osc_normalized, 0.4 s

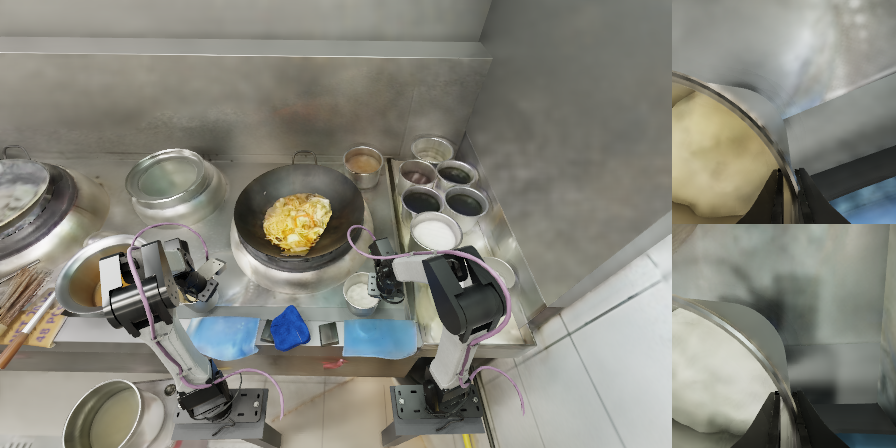R 307 -163 57, 22 3 -97, -9 -99 -5, 6. L 317 379 48, 20 -5 -98, -43 -90 -4, 5. Camera -128 -9 917, 64 -2 -77, -2 -100 1

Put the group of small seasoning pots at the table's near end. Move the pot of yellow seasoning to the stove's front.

[-0.009, -0.005, -0.004, -0.005, 0.004, 0.001, 1.00, -0.002, -0.004, -0.005, 0.004, 0.000, -0.012, 1.00]
